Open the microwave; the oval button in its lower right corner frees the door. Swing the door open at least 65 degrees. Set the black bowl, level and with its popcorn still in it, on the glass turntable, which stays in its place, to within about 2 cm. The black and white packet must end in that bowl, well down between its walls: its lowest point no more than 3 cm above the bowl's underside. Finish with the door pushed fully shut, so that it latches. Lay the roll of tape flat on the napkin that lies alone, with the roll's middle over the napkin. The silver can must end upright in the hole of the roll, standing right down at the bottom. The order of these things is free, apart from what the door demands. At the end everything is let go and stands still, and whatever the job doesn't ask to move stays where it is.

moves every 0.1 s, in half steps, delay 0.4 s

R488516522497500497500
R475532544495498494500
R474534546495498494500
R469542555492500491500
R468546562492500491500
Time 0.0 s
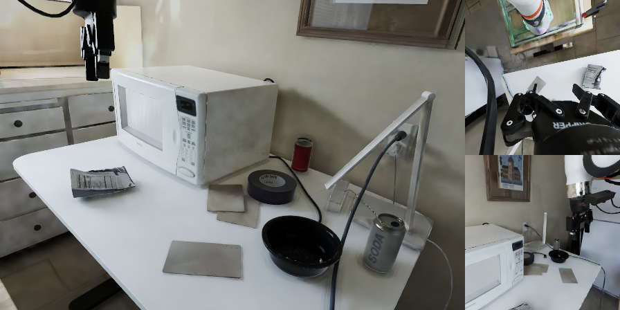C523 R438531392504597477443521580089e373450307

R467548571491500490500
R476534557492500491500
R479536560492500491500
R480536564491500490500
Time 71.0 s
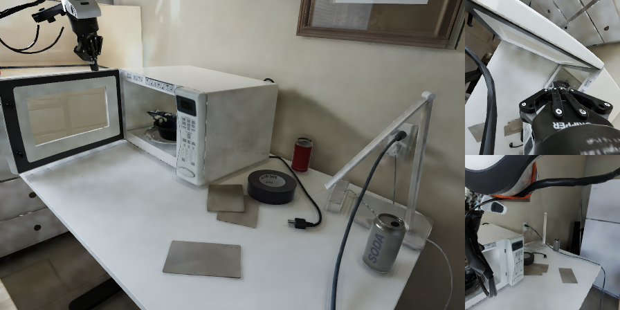C523 R390539498496595530514471595000e380456361

R435520538491492508500
R434520541491494508500
R432516544492494510500
R423512546492494512500
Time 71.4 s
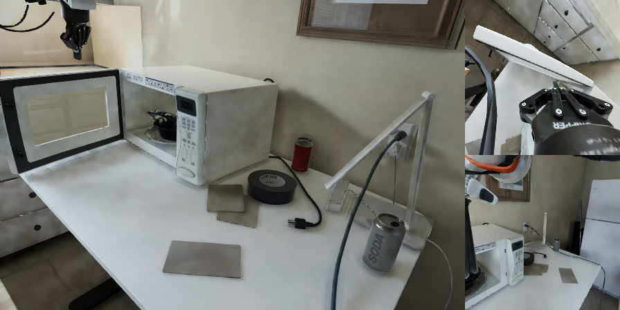C523 R376533501478594528513475596000e380458364

R437510538494496508500
R437526538493496507500e474556554
R436538540492496510500e472562555
R433548540492498510500
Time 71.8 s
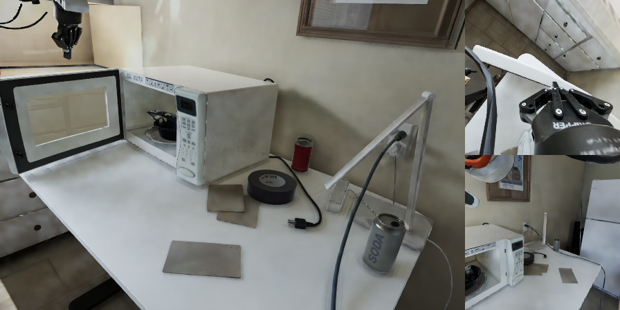C523 R365534507472593525512477597000e376464371

R452542533493498504500
R474550521494498500500
R487552512
R493550504
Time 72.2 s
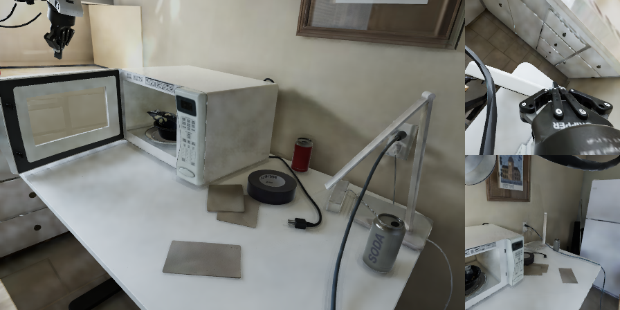C523 R354536513465591523511479597000e374470377

R497546503
R497538503
R497534503
R497530503
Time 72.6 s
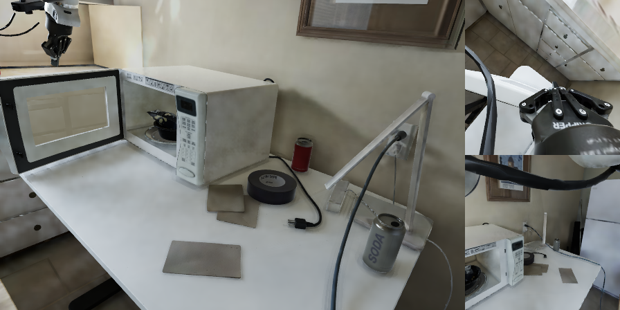C523 R350543516464591522511481598000e371475382

R497528500
R499528499
R499528499
R499526499
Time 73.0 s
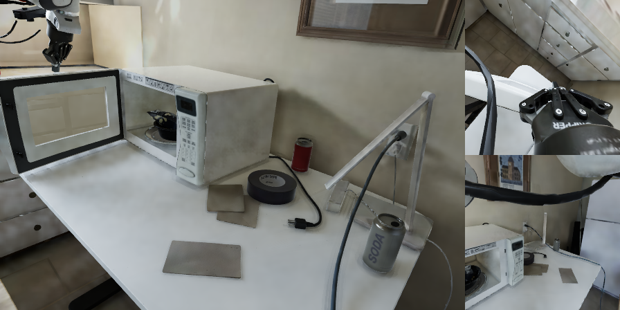C523 R349548516464591521511482598000e370477383

R499520496
R499514496
R499510496
R500510494
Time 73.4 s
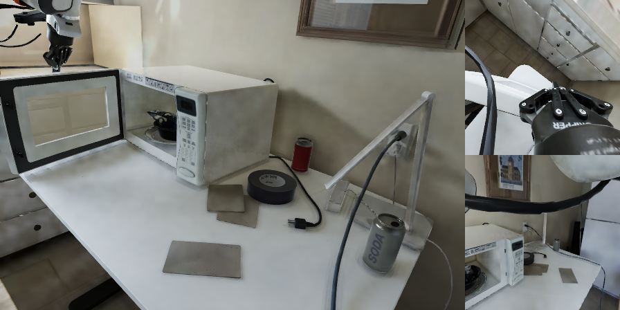C523 R349550517464591521511482598000e370478384

R500510494
R500510494
R500510494
R500510494
R499508496
R499504496
R497500497
hold
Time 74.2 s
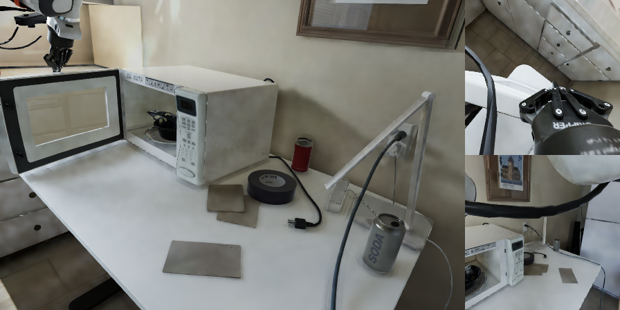C523 R349552517464591521511482598000e370479384

R497498497
hold
hold
hold
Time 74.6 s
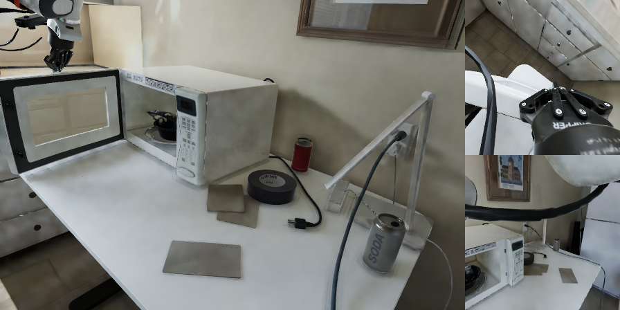C523 R349553517464591521511482598000e370479384

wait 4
R503498492503490500500
R506498486506482497500
R511498482509472495500
R514496477509468495500
R514494474509464492500
R517494471509464492500
R518494470509462489500
R521496467509462489500
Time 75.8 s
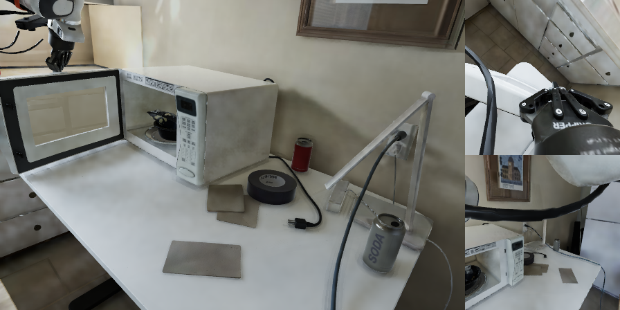C523 R350553516464591520501479598000e370478383

R523498466509460486500
R523498466509460486500
R524498467508464488500
R523498468508466488500
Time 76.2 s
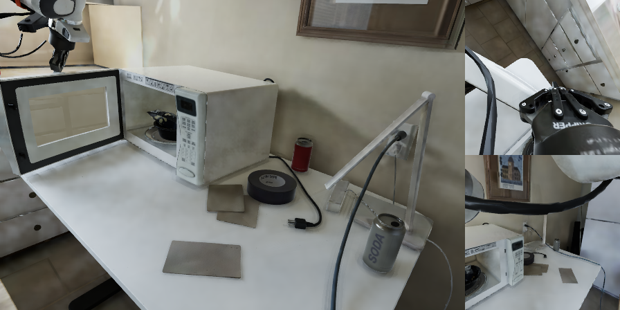C523 R351553513462591519483473595000e371476382

R521500473506472489500
R520500474506472489500
R520500474506472489500
R519500477506474489500
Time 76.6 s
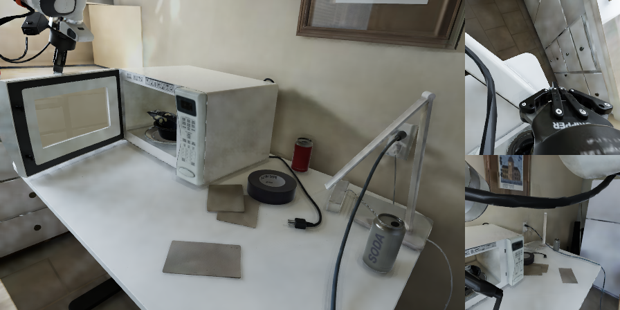C523 R353553510463591517464469588000e372474380

R516498482503482492500e498490489
R513498485500490492500e496494493
R512498489499496493500
R510498491497498494500
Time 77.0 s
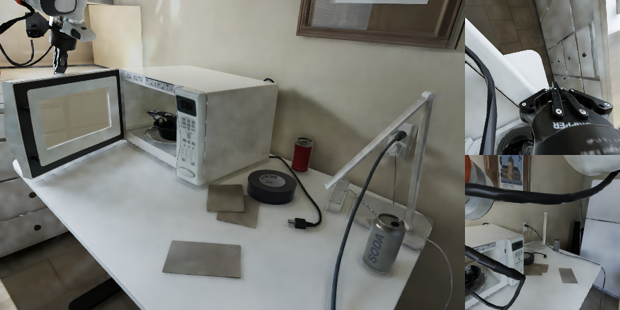C523 R354553508463592516451466581000e373472379

R512498492
R515498492
R515498492
R513498493
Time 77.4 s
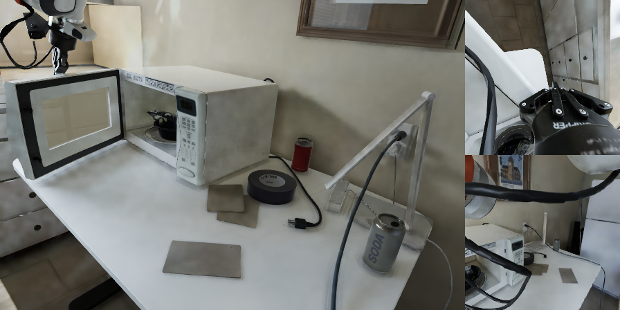C523 R355553507464592516447466578000e373471378

R513498493
R512498492
R512498492
R512498492
R513498493
R527498467495490491500
R542498440493482487500
R541498435492482488500
R550498422488484484500
R558498415485486481500
R562498408485486478500
R568496408486490475500
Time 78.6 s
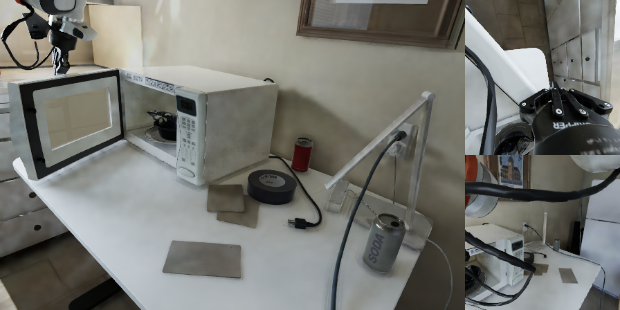C523 R357553504466593514443468575000e373470377

R573494411486494472500
R577496413487496471500e504464448
R584498417489500470500e505464446
R588498422493502469500
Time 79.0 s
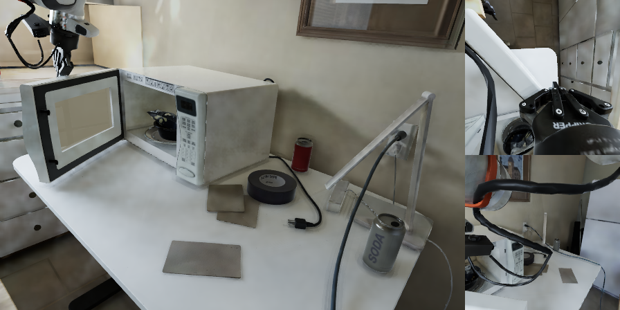C523 R365553494474596507435477573000e374465372

R587498429496502469500
R589496437501504469500
R590494445506504471500
R590494447507504472500
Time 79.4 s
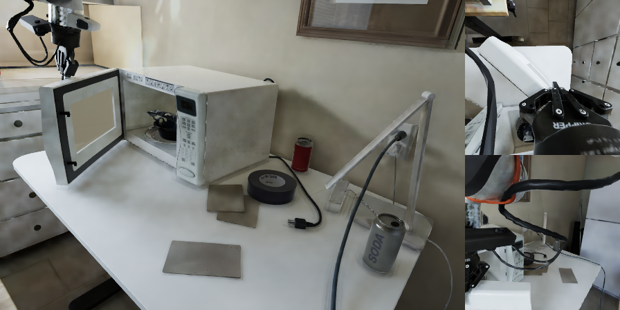C523 R375553483487599502430489570000e375460365

R591494452511504474500
R594494457515504475500
R591494460517504477500e586466437
R591494466519502480500e612472438
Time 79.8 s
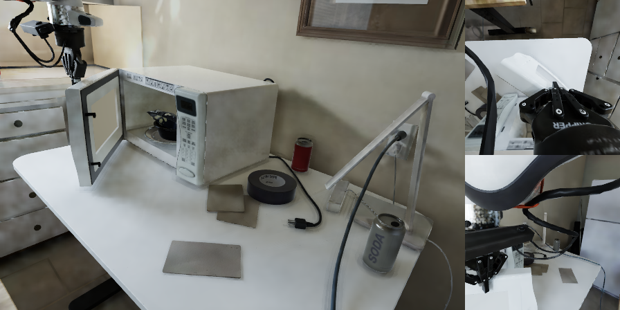C523 R389553474503600501428501570000e378455358

R589496473522502483500
R589494478525502486500
R591492484527502488500e648498440
R592488491529500490500e636504441
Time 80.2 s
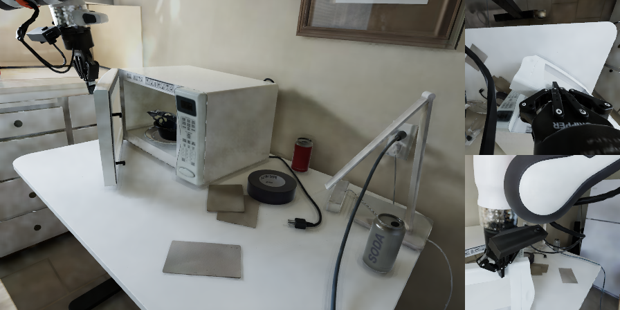C523 R404553468517598507428507569000e387451350

R591490496529500493500
R590492504526500495500
R596490513524502494500
R588488517520504492500
